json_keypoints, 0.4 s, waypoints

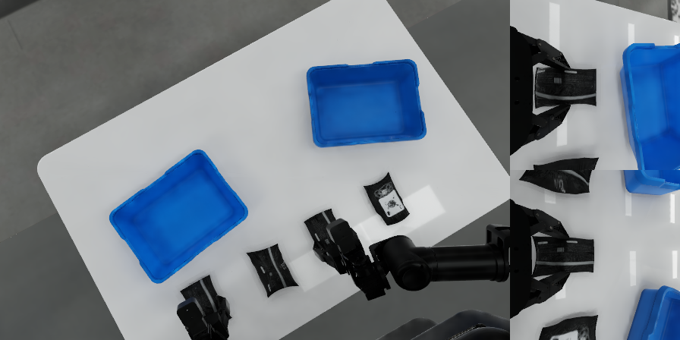R 248 -65 15, 41 0 -91, -1 -100 -1, 75. L 251 328 16, 38 -1 -93, -1 -100 0, 77. Camera 365 109 1167, 13 -7 -99, -48 -87 0
{"right": {"points": [198.8, -65.4, 124.2, 248.7, -17.6, 15.2, 247.5, -112.7, 14.4]}, "left": {"points": [205.6, 329.1, 126.7, 250.2, 279.7, 15.8, 251.4, 376.4, 15.4]}}

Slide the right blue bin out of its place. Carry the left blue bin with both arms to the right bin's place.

{"right": {"points": [204.5, -64.6, 135.3, 255.3, -4.0, 27.1, 253.6, -123.5, 25.4]}, "left": {"points": [208.2, 330.1, 133.7, 253.1, 269.9, 22.6, 254.6, 389.5, 22.8]}}
